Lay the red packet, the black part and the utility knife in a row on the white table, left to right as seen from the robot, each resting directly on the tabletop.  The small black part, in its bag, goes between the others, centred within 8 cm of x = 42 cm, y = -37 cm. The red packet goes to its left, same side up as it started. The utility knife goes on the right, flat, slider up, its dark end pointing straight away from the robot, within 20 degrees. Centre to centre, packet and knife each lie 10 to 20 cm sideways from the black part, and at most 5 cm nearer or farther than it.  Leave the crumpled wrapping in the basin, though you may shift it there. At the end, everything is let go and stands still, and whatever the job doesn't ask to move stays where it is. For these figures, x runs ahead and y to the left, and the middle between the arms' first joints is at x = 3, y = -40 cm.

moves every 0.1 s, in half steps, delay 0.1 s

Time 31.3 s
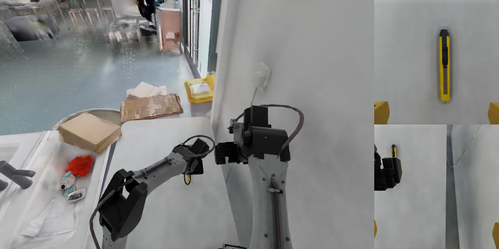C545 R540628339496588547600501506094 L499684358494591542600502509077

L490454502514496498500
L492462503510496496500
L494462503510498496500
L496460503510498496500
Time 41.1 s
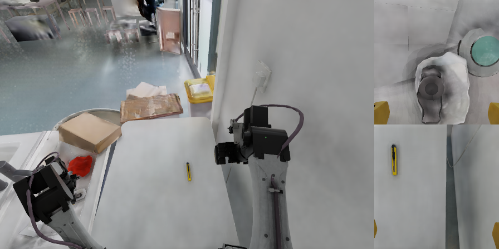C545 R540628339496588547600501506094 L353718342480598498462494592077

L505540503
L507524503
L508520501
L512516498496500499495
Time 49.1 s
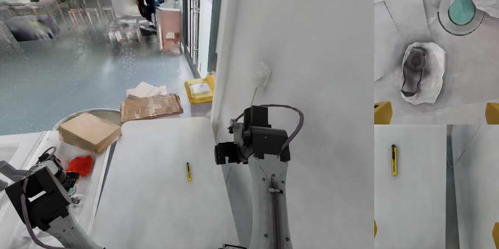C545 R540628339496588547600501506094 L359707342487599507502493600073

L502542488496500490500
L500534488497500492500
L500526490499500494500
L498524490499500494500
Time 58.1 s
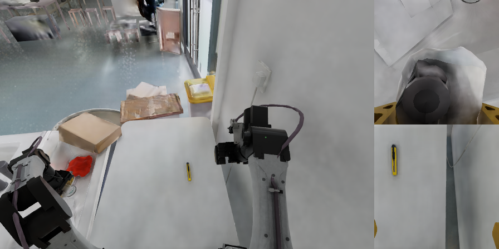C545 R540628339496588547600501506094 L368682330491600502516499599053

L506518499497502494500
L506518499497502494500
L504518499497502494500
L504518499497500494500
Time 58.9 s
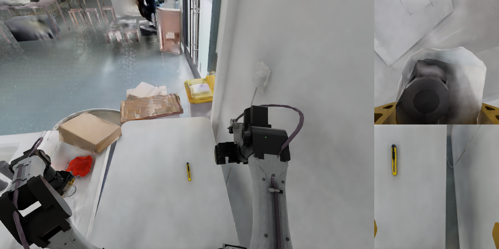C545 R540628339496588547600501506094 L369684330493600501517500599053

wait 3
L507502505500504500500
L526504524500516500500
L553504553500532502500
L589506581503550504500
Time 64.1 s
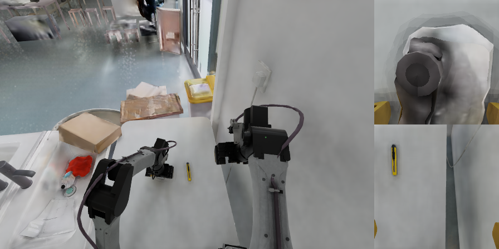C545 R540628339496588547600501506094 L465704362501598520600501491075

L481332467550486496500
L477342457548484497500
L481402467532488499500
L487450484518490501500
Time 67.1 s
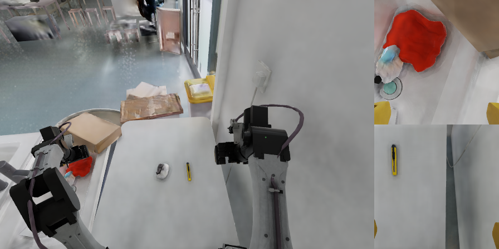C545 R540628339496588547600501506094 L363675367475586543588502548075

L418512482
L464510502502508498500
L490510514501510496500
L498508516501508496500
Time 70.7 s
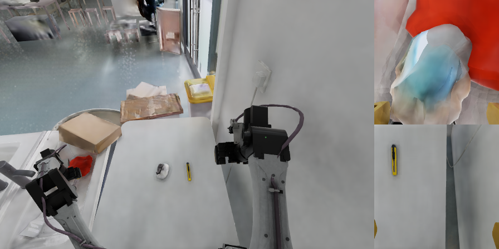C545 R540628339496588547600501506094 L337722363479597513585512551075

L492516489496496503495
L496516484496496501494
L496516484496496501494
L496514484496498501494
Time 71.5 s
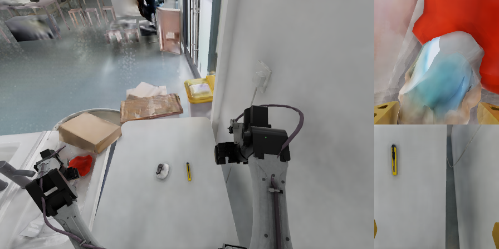C545 R540628339496588547600501506094 L336723363477596513585513552059

L501504494498498500494
L503502495498500500494
L503502495498500498494
L503502495498500498494
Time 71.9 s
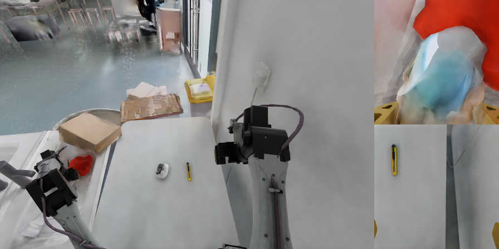C545 R540628339496588547600501506094 L336724362477596513585514552054

L501500496498500498494
L501500496498500500494
L501500496498500500495
L501500496498500498495
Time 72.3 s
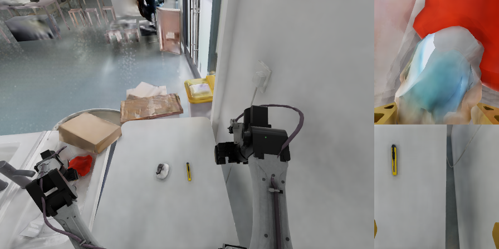C545 R540628339496588547600501506094 L336724362477596513585514552051

L517474489502502498507
L526446486504504497500
L548440470505506495500
L558440467511506494500
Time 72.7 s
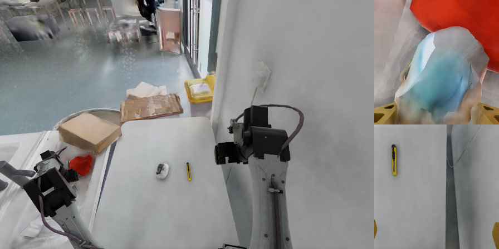C545 R540628339496588547600501506094 L339723358479597510585513551051

L557434473518508497500
L551432476520508497500
L547430479524510498500
L542432481524510498500
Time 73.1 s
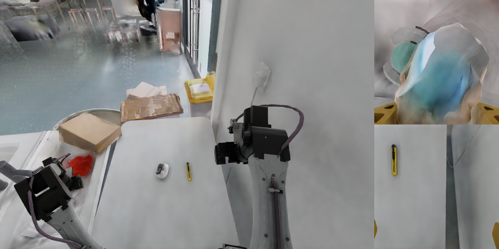C545 R540628339496588547600501506094 L351722347485598509587509549051

L536442472522512488500
L529450465523514480500
L516454475522514483500
L512474484522514484500
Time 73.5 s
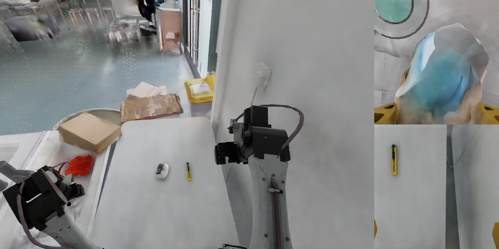C545 R540628339496588547600501506094 L358720337495599513588499547051

L512492496522516488500
L511504506521512493500
L500510516518510499500
L498500525516508502517
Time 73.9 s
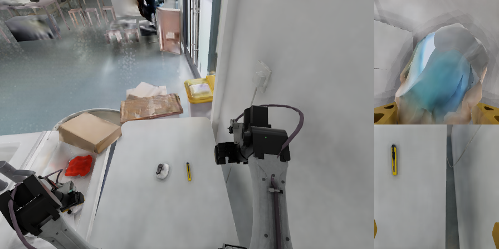C545 R540628339496588547600501506094 L361723331503599516589490544051

L500496524512506500517
L501496520510504498509
L499494520510504500500
L499494520510504500500
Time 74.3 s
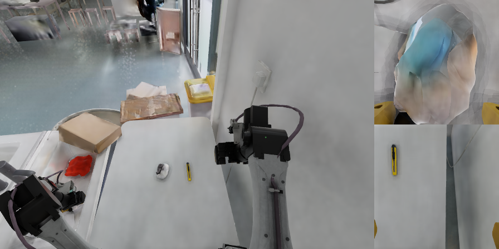C545 R540628339496588547600501506094 L361723331503598518590490543067

L499494520510504500500
L498464516508502499500
L498436510506502499500
L493396523509500507500
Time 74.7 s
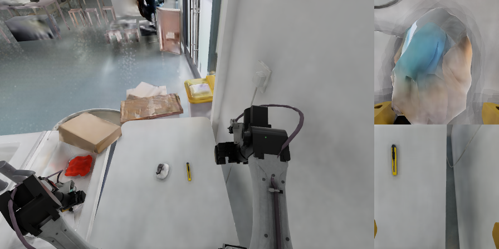C545 R540628339496588547600501506094 L362723331506598518590487542067

L477354546519498517500
L469366551521498521526
L469370578527496528526
L486380595527494528512
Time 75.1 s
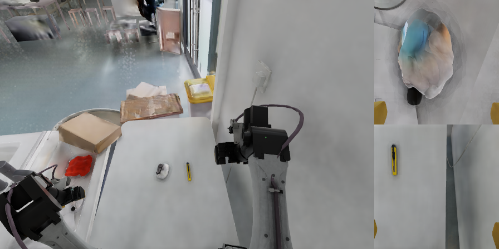C545 R540628339496588547600501506094 L362711332504598521590487542087

L485392610527492528500
L471394614529490530500
L468406604526490526500
L464416597524488525500
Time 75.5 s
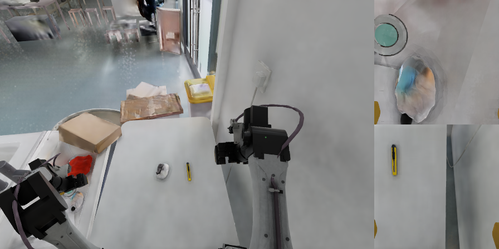C545 R540628339496588547600501506094 L362702346495595531590492542093

L461424591522490523500
L466438580517490520500
L472456569513492516500
L481472545508492511500
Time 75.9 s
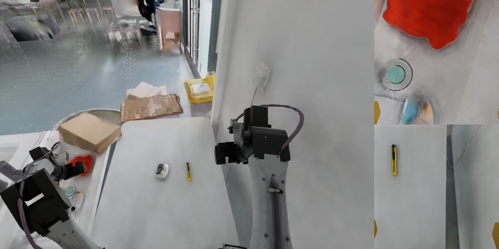C545 R540628339496588547600501506094 L357694358485591540590496544093

L482474541508494511500
L480470543508494511500
L481466547510494513500
L485466545510496513500
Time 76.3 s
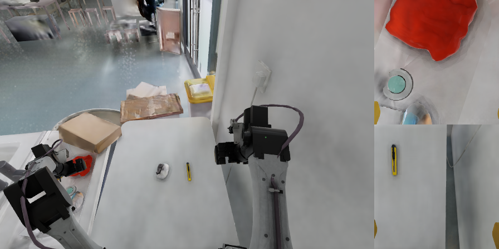C545 R540628339496588547600501506094 L356694361483590540589497546093

L486468541508496511500
L484468539508496511500
L484470539508496511500
L486470539508496511500
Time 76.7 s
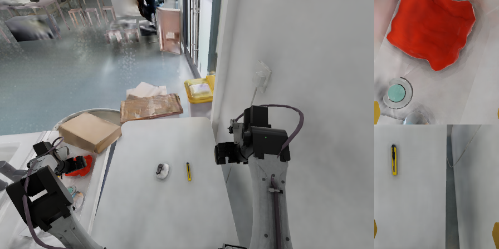C545 R540628339496588547600501506094 L355693365480588542589498546093

L487470534507496509500
L488470530505496509500
L490472526505498507500
L490472524505498507500
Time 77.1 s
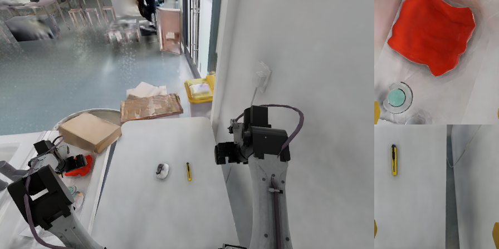C545 R540628339496588547600501506094 L354692366479588543588498547093

L491474524505498507500
L493474521505498507500
L495478517505498505500
L496486511
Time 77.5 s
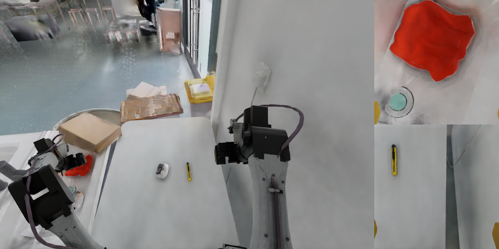C545 R540628339496588547600501506094 L353690368477587544588499547093

L495490507
L496496503
hold
hold
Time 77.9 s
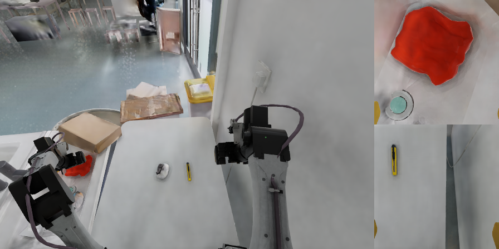C545 R540628339496588547600501506094 L353689369476586545588500548093

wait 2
L501530504491492491500
L501558506483482482500
L501586508476474473500
L503598504473468472500
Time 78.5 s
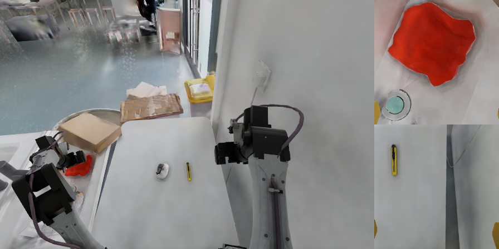C545 R540628339496588547600501506094 L353693371479589539586498552093

L499592506475466471500
L497582509476464473500
L495550507485474484500
L495548507493482493500
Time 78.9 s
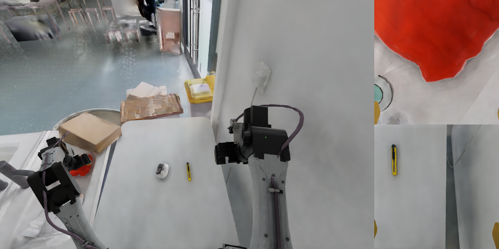C545 R540628339496588547600501506094 L353709372489597522576494565093

L499544504495490497500
L501548504495492497500
L502552502495494495500
L502538502495496497500
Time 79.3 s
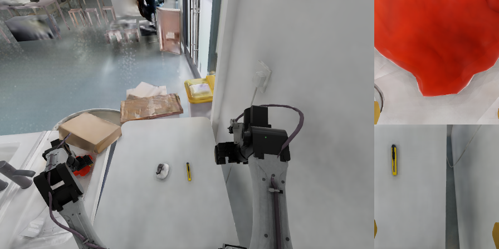C545 R540628339496588547600501506094 L353716373490598519572493570093

L502528502
L500522502
L500522502
L502526500
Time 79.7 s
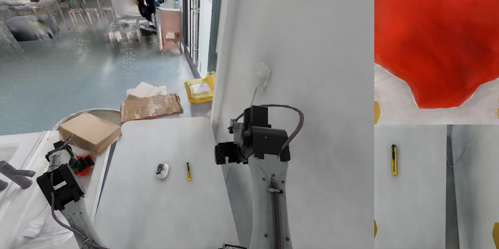C545 R540628339496588547600501506094 L353720374491598519571493570093

L502528498
L502528500
L502528498
L503526495
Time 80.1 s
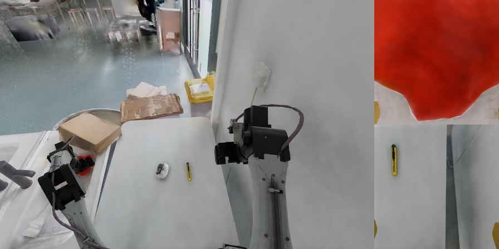C545 R540628339496588547600501506094 L352722375490598519571493570093

L505524493
L505522491
L507522491
L507522491
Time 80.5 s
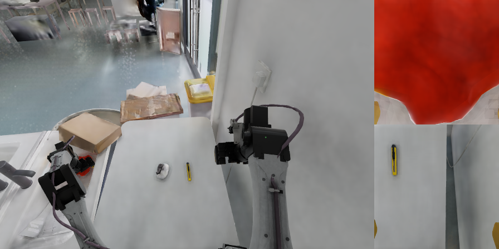C545 R540628339496588547600501506094 L352722375490598520571493570093

L507520491
L507518491
L503512491
L501504494
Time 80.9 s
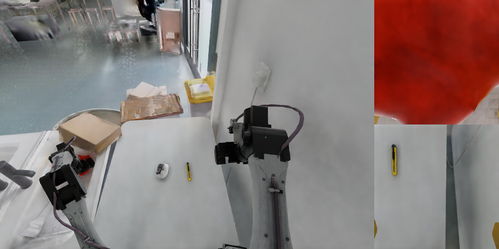C545 R540628339496588547600501506094 L353725375491598518571493570093

L499498496
L500496498
L500496498
L500496498
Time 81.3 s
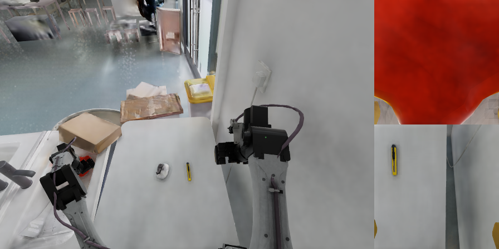C545 R540628339496588547600501506094 L353726374491598517571494571093

L500496498
L500496498
L500496498
L500496498
L500496498
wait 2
L500494500
L498494502
L498494502
L499492504
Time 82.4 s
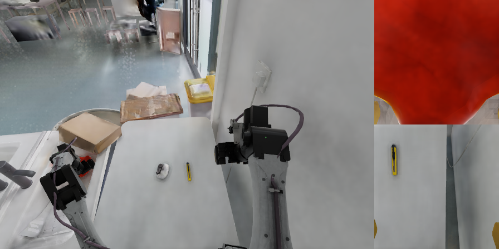C545 R540628339496588547600501506094 L353726374491598517571494571093

L499492504
L490492500
L483492495504496501500
L475490496505496503500
L467490493507494503500
L458486490507492505500
L448486490509490507500
L440484489509490509500
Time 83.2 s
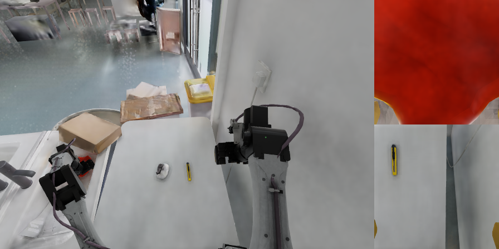C545 R540628339496588547600501506094 L352726373492598518570493571093

L437484485510488511500
L448480490511490517500
L465478493512492522500
L479470493510494525500
